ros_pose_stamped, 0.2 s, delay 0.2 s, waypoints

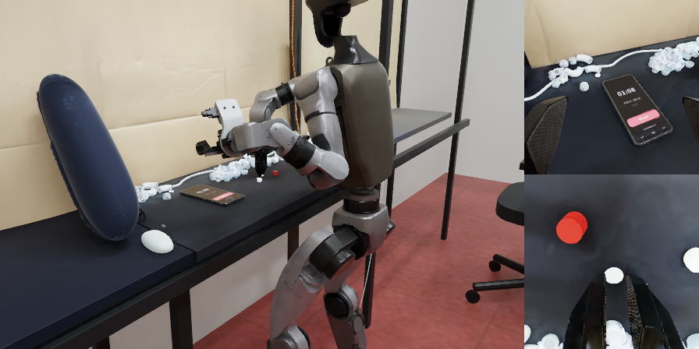R 284 -24 12, 1 -1 -100, -28 96 -1, 12. L 162 280 170, 89 -35 -29, -36 -93 2, 82. Camera -557 996 404, 61 -74 -29, -77 -63 -1
right_pose: {position: {x: 0.2843, y: -0.0235, z: 0.0125}, orientation: {x: -0.141, y: 0.990, z: -0.007, w: 0.003}}
right_gripper: {position: 0.0119}
left_pose: {position: {x: 0.1619, y: 0.2797, z: 0.1702}, orientation: {x: 0.790, y: -0.142, z: 0.584, w: 0.119}}
left_gripper: {position: 0.0822}

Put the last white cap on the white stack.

right_pose: {position: {x: 0.2749, y: -0.0128, z: 0.0274}, orientation: {x: -0.143, y: 0.990, z: -0.003, w: -0.004}}
right_gripper: {position: 0.0079}
left_pose: {position: {x: 0.1618, y: 0.2797, z: 0.1703}, orientation: {x: 0.790, y: -0.142, z: 0.584, w: 0.118}}
